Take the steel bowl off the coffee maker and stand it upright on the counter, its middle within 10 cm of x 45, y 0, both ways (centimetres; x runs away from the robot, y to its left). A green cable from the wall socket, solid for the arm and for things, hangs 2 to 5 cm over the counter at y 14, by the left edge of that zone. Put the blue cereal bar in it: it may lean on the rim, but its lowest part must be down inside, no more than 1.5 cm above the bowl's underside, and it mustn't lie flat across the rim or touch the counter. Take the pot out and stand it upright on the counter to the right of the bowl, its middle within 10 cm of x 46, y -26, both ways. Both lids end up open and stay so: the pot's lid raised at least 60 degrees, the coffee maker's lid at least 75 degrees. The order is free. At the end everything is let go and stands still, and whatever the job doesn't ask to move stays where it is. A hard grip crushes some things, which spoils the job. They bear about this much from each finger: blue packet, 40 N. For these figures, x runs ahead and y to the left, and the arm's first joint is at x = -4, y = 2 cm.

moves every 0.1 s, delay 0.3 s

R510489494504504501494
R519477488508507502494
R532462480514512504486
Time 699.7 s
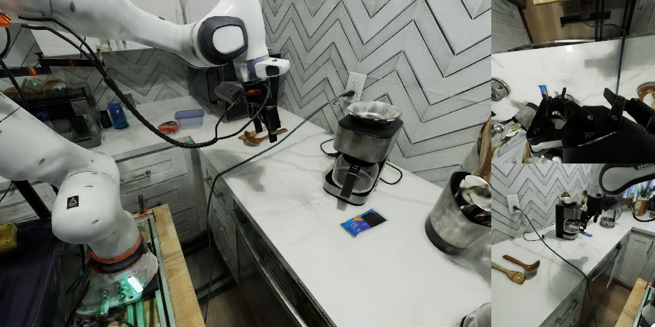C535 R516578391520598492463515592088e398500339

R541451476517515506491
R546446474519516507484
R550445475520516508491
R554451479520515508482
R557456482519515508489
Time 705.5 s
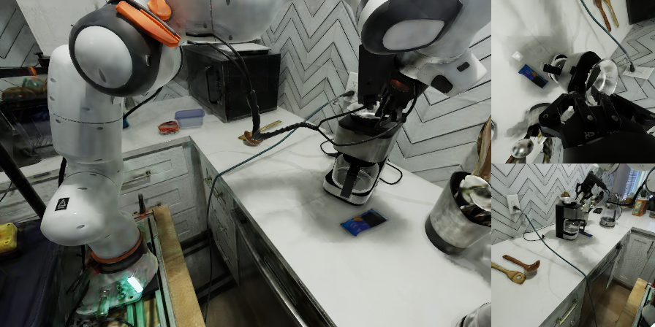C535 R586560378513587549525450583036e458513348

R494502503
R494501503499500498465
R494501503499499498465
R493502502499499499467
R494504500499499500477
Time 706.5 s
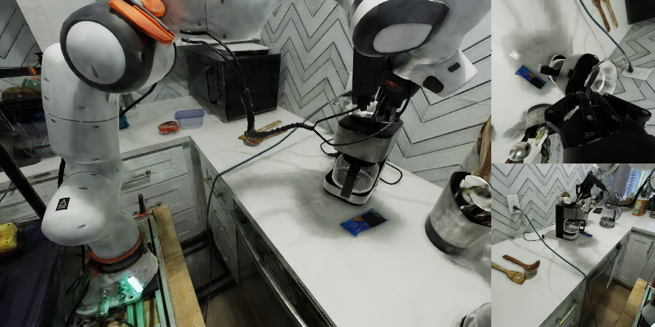C535 R585560380514586549524449582011e455511348

R500505498
R500505498
R500505498
R500505498
R500505498
R500505498
R500505498
R500505498
R501505498
R501505498
R501505498
R501505498
R501505498
R501505498
R501505498
R501505498
R496490498
R492475499
R477474500
R466474502
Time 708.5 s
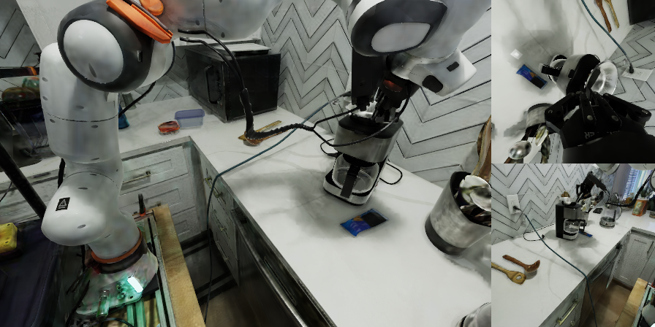C535 R584560380514586548523450583010e454511348

R455476504502502500490
R459480505503503500490
R456483506504503499490
R455485506504503498490
R451487507503503498490
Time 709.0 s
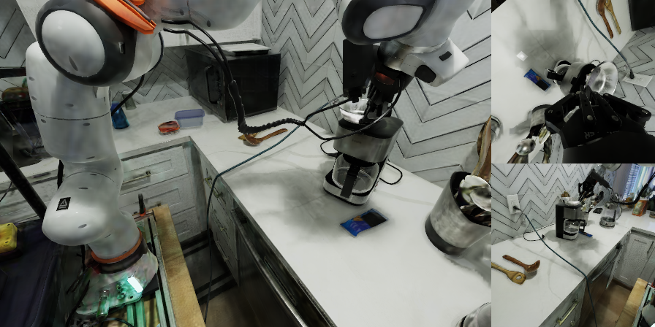C535 R576557379511588546522453586010e449508347

R460487507503504498490
R458487507503504498490
R457487506503504498490
R453488506503504498490
R462487506504504498490
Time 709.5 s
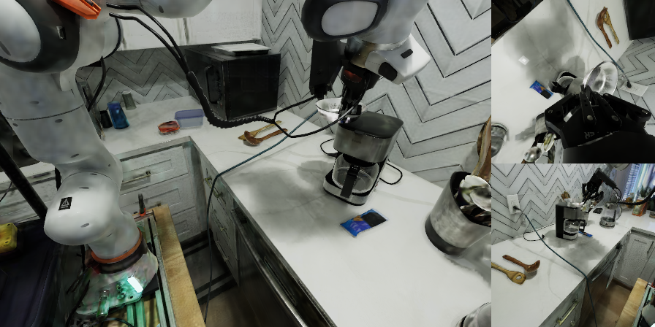C535 R561556379510588546522453586010e433502344

R461490506504504497490
R459493505504504497490
R455497505503504498490
R464495505503504498490
R466500505503505497490
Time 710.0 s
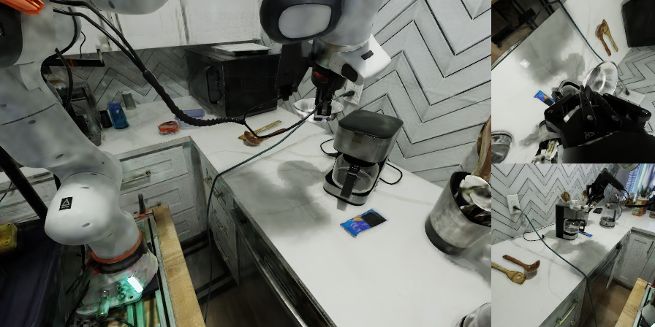C535 R545556380510588546522453585010e418499340

R467505505503505497490
R465512504503505498490
R472507504503504498490
R476511503503504497490
R479516503503505497490
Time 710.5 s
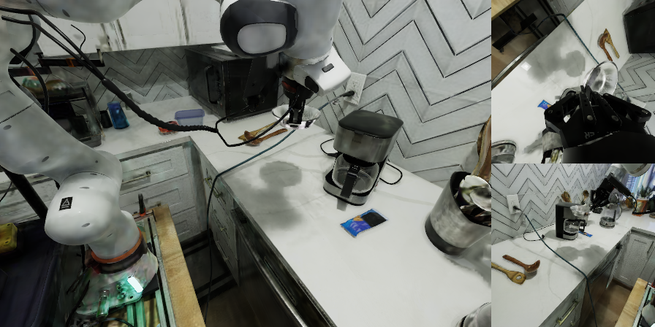C535 R531562381510588546522453586010e405499337

R479523503503504497490
R485516503503504497490
R488518504504503497490
R492520504504503497490
R493526505504503497490
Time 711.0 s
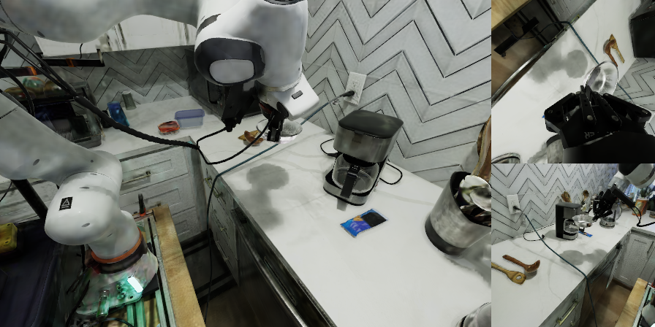C535 R520573382510589545523454586010e395501335

R496518506505503497490
R499519508506503497490
R501521509506503496490
R502526509506503496490
R504519509506503497490
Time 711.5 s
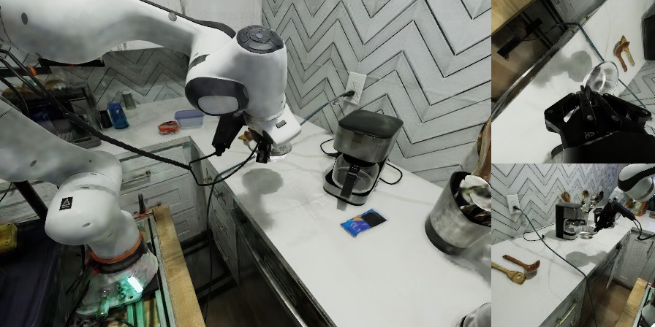C535 R515588380510590544523455586010e392502334

R507521508506503498490
R511524507506503498490
R513530507506504498490
R514523506505504498490
R515521506505504498490
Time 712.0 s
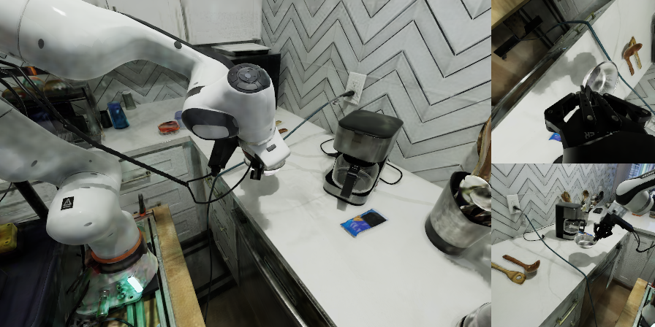C535 R511601381511589544522455586010e394501333

R516517506505504498490
R516514505505504498490
R516510505505504498490
R516506505505504498490
R516503505505504498490
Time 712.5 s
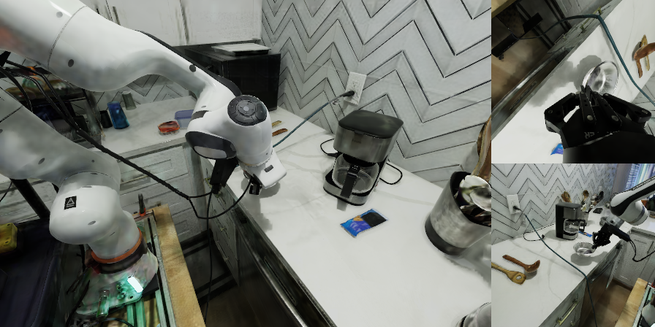C535 R511614382511589545522454586010e401500335

R516501504504504498490
R516500504504505498490
R517497504504505498490
R516498504504505498490
R515501503504504498490
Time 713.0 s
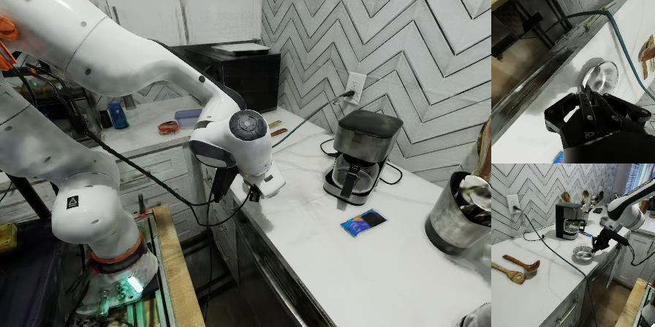C535 R511620382510589545521454586010e406499336

R515503503504504499490
R514502503504504499490
R514501502503505499490
R514500502502505499490
R513500502502505499490
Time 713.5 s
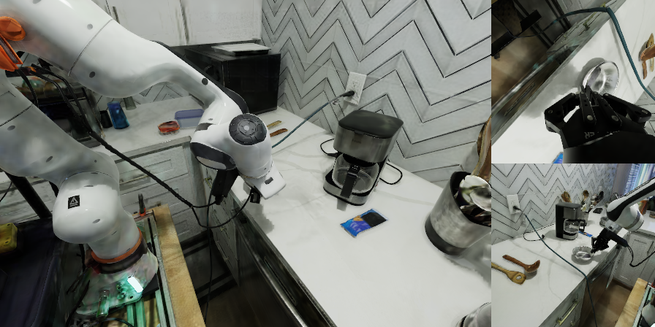C535 R511621382511588546521452585010e407499336

R513499502502505500490
R513499502503505500490
R512499502502504500490
R510499501502503500490
R508498501
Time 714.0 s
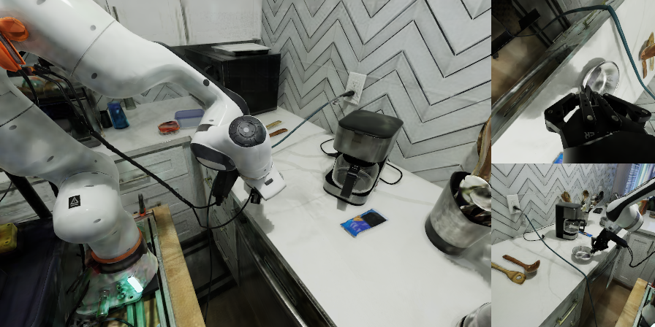C535 R512622382512587547521452585010e408499336

R505498501
R502498501
hold
R499498501
R498498501
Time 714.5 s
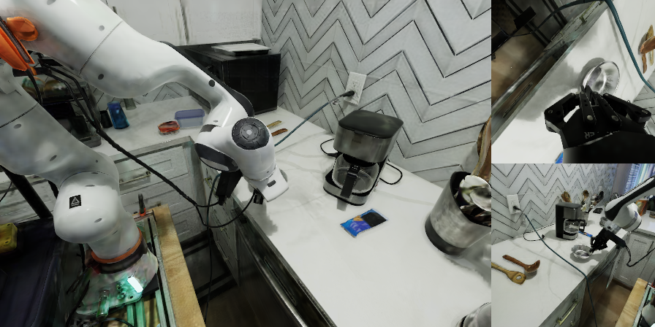C535 R515622382514587548525450583010e410499337

R498498501
R498498501
R498498501
R498498500
R498498500
R498498500
R498498500500499500524
R498498500500499500524
R498498500500500500523
R498498500500500500514
R498499500
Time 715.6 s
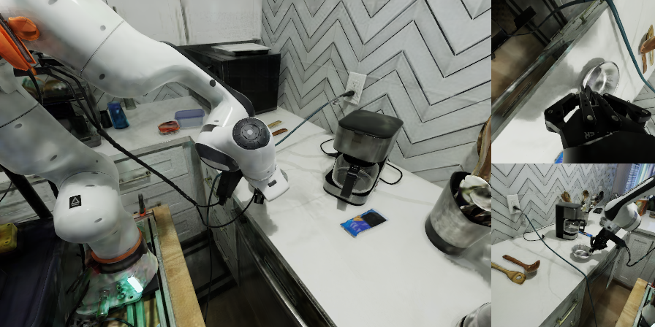C535 R515622383514587548524450583015e411499337

R498499500
hold
hold
hold
hold
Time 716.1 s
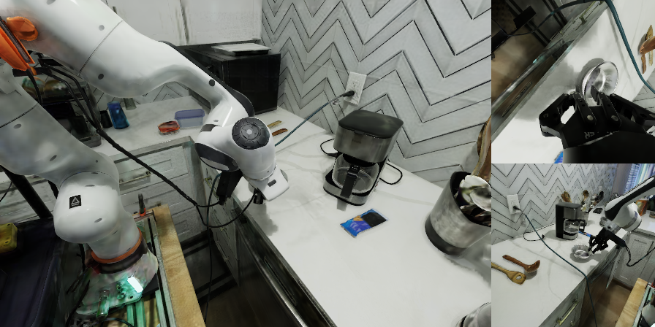C535 R515622383514587548524450583034e410499337

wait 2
R499486491
R498471483
R509463473497497497505
R521459466495494494505
R534470468492491491512
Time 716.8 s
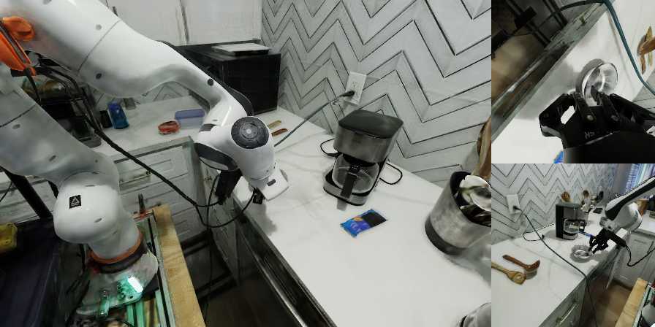C535 R514621382513587548523450584034e409499336

R542483471490488491508
R541495478490488492507
R545502479489487492508
R550506477488486492508
R550507477488487492507
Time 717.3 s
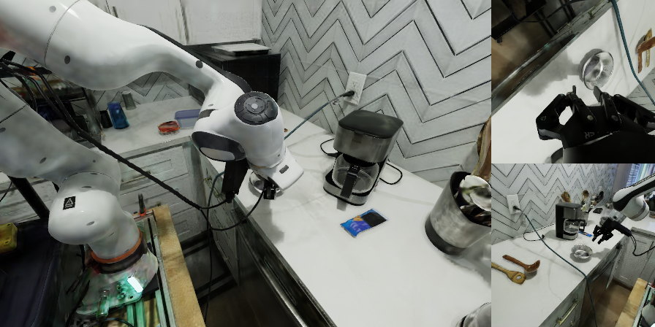C535 R521608372518589543511455589047e403500334

R554507476487487491508
R556507475487487490508
R553506477488488490508
R554507476488487490510
R555508476487486489510
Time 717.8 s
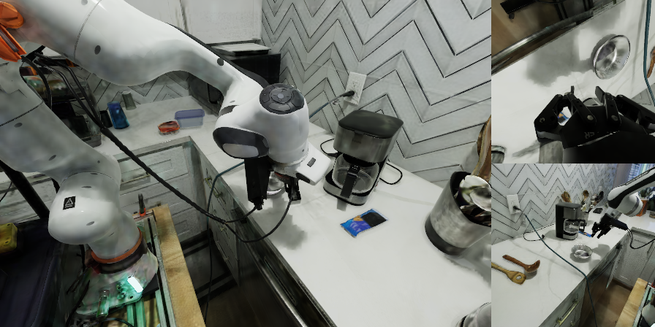C535 R534608366521591535492466594058e413499337

R552508477488487490508
R553510477488488490500
R553512478488489491500
R551512479489489492500
R546512482491491493500
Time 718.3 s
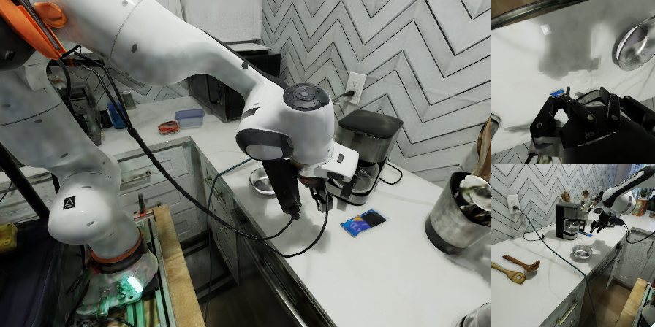C535 R549608358528592527475480595073e424500341

R541512484492492494500
R536511486494494494500
R532510488495495495500
R528509490496496496500
R525508491497497496500
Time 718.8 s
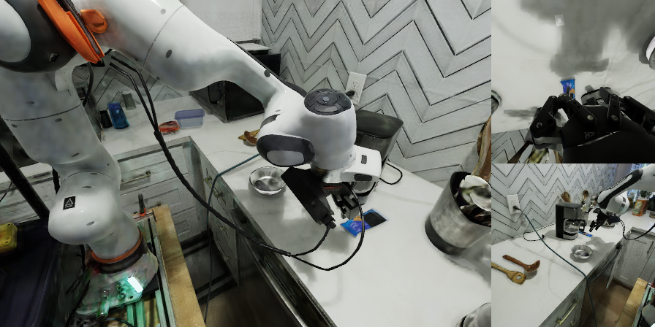C535 R562610352532592521463492592073e434502344

R524507492498497496500
R523507492498498496500
R522507492497498496500
R521507493497498497500
R518507494498498497500
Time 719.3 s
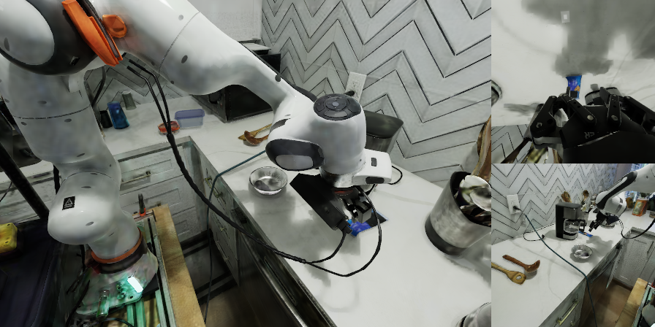C535 R567612350534592519459497591073e438503345

R516506495
R514505495
R513505496
R512505497
R511505497
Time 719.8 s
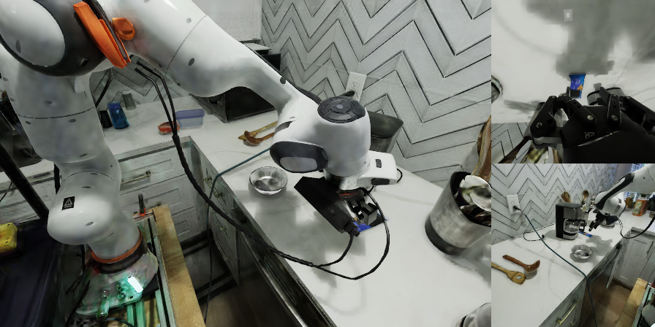C535 R569613349535592518457499590073e441504346

R508504498
R505502500
hold
R499498502
R498498501
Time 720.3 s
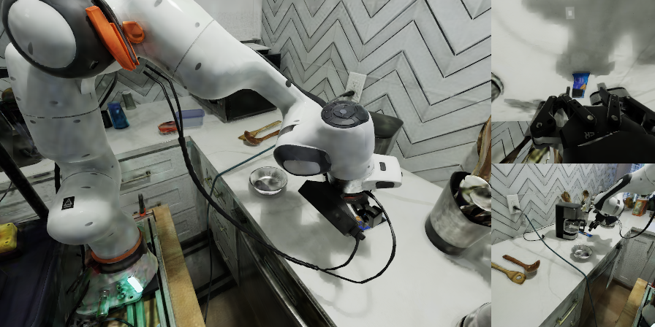C535 R572614348537591517457500590073e443505347

R498498500
R497498500
R497498501
R497498501
R497498501
R497499501
R497499500
R497500500
R497500500
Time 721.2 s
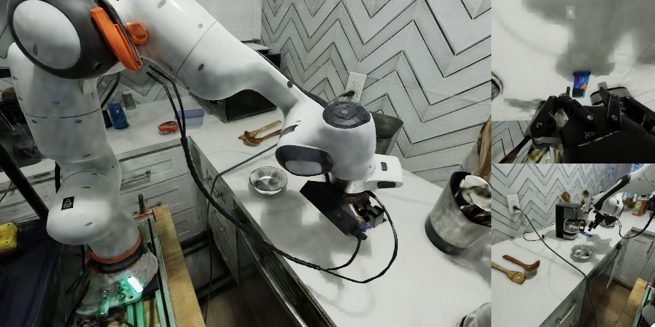C535 R573614348537591517456501590073e444505347

R497501500
R497501500
hold
hold
hold
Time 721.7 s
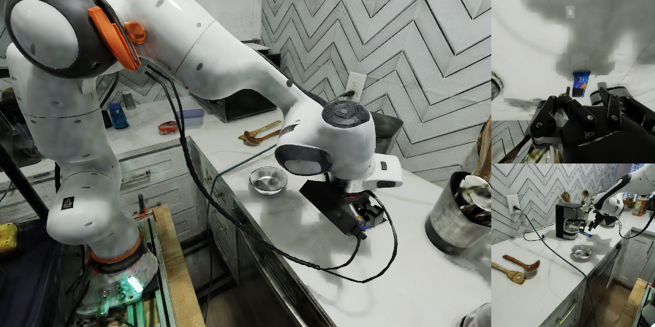C535 R573614348537591518456500590073e444505347

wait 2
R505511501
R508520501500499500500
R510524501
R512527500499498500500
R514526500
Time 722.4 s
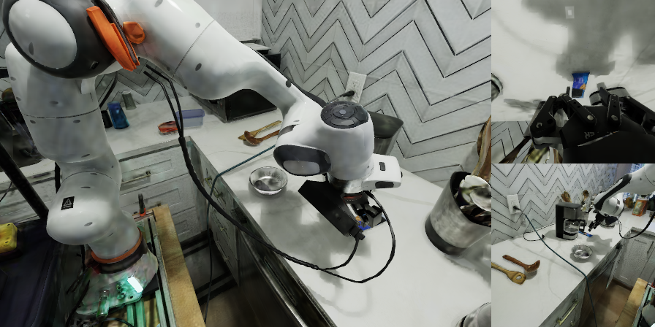C535 R572614348537591518456500590073e444505347

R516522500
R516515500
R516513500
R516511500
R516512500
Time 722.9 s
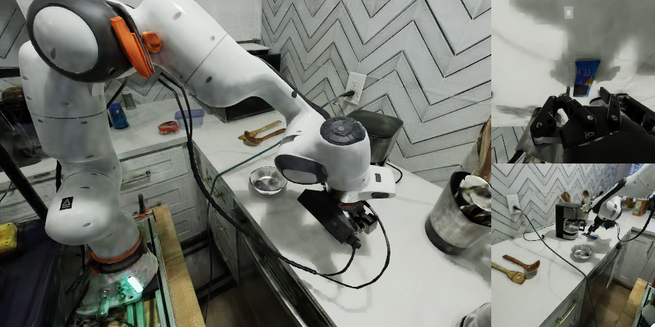C535 R572622349536591519455499589073e448507348

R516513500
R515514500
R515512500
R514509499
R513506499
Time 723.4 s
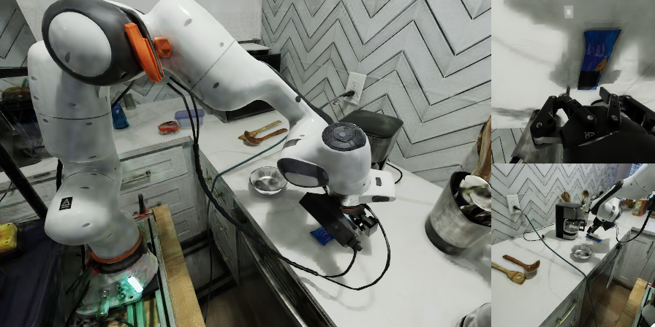C535 R574625350536591519455499589073e450509349

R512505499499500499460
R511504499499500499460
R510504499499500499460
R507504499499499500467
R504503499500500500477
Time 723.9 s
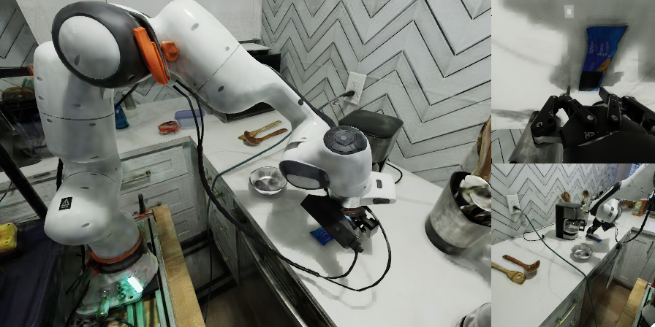C535 R575627350536591519455499589065e452510350

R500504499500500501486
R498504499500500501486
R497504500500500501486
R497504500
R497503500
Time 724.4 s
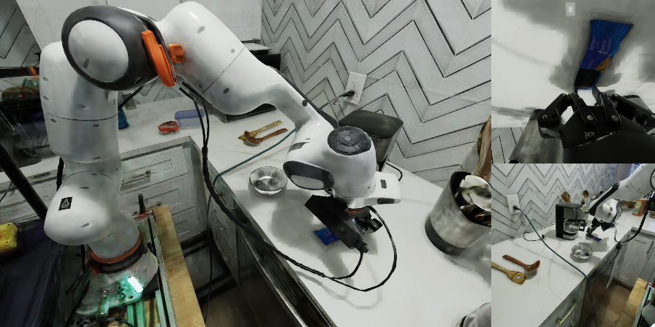C535 R578627350537591518455500589040e453510350

R497503500
R497503500
R497503500
R497503500
R497503500
R497503500
R497503500
R497503500
R497503500
R497503500
R497503500
R497503500
R497503500
R497503500
R497503500
R493488502499499502490
R489474504
R479455509498499503490
R470436514499500504490
R460434519499501504490
R452440522499501505490
R447452521498501505490
R444465521497501506490
R444473521497502506490
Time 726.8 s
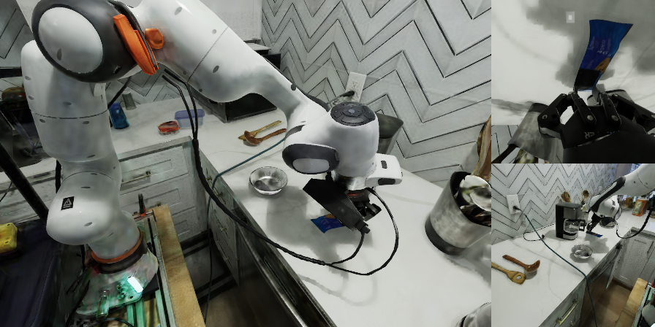C535 R573616353531594516453501588040e447507348

R444478521497502505490
R458481515498502503490
R458480515498501503490
R456480515498501503490
R451479518497501504490
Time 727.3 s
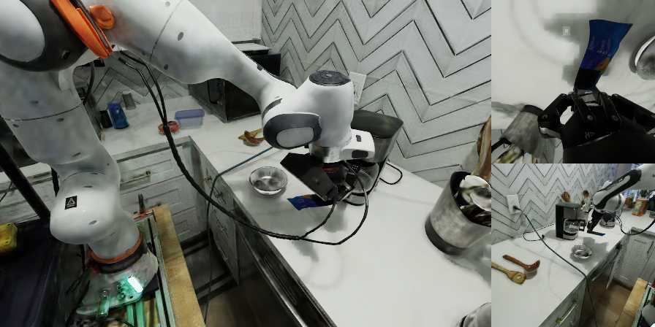C535 R557609362523597513452500588040e433502345

R448478521497501504490
R446477522497501504490
R446477521496502504490
R446480519496502504490
R447483518496502504490
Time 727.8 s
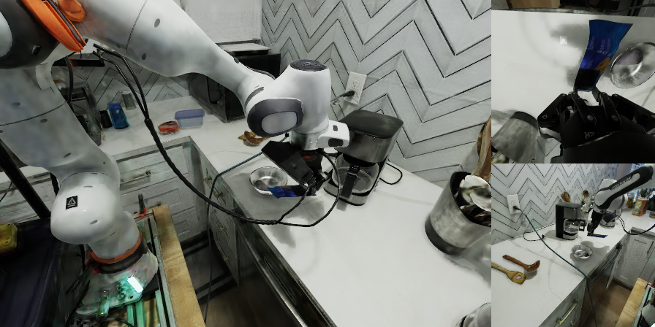C535 R543607369515598510451499587040e423500343

R447485518496502503490
R448489517496502503490
R451492515496501502490
R456494513496501501490
R463494509497502500490
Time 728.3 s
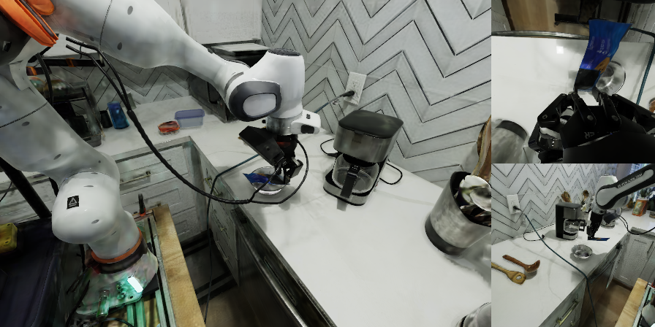C535 R526605379507600506451498587040e414499341

R474492504498502499490
R479491501498502499490
R481491501498502499490
R481492502498502499490
R482492503498502498490
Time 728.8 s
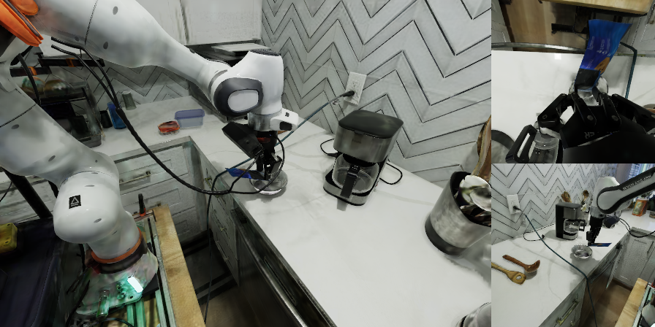C535 R513606385502600504450498586040e408499339

R483491502498502498490
R484491502498502498490
R485490501498503498490
R486490501499503498490
R488490500499502498490
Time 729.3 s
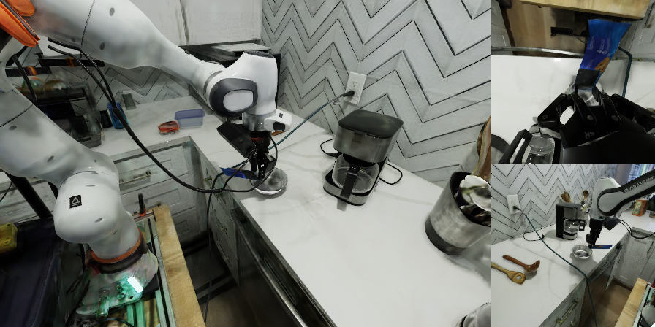C535 R509607387500600502449498586040e406499339

R490489499499502498490
R492489498499502498490
R493489498499502497490
R493489498499502497490
R494489498499502497490
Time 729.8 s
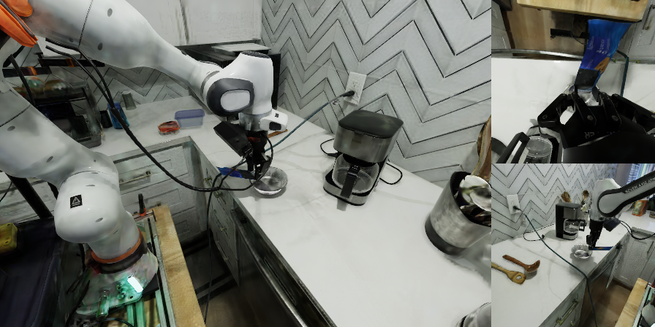C535 R507608388499600501450498586040e405499339

R494489497499502497490
R496492497
R498496497
R500500498
R501502499
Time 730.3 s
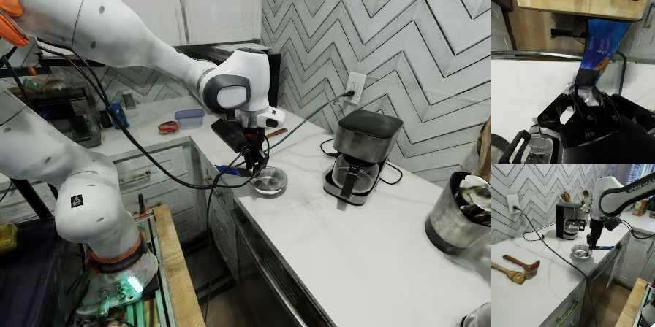C535 R505606388501600501451500587040e403500337

R502502500
R503502501
R503501501
R503501501
R503501501
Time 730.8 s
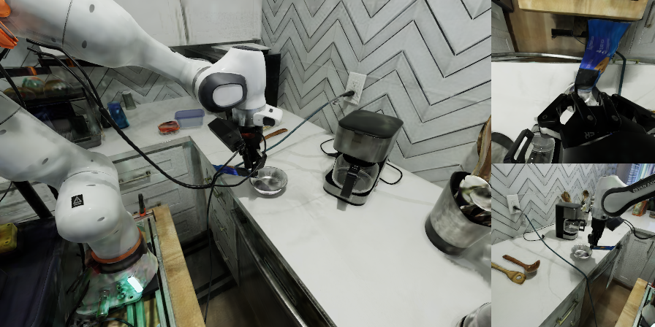C535 R504605387502600501452501587040e401500336

R503501502
R503501502
R503500502
R503499502
R503499501
R502499501
hold
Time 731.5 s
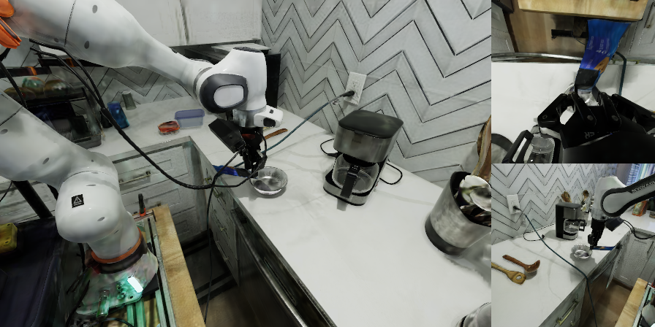C535 R504605387502600500452500587040e401500336

hold
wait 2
R512505507
R524510515
R525512515
R530517519
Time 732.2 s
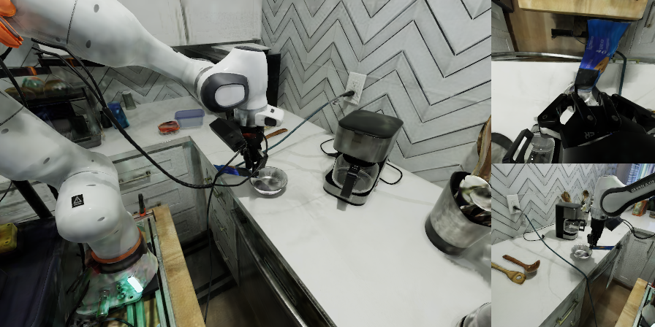C535 R505605387502600500452501587040e403500337

R533521521
R533520522
R528524519
R521526515
R515525511
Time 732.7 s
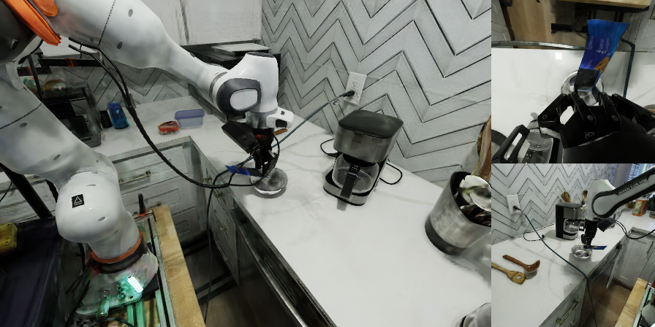C535 R514610392503600501451501587040e412499342

R509518508
R505514506
R503511505
R501510504
R501509504
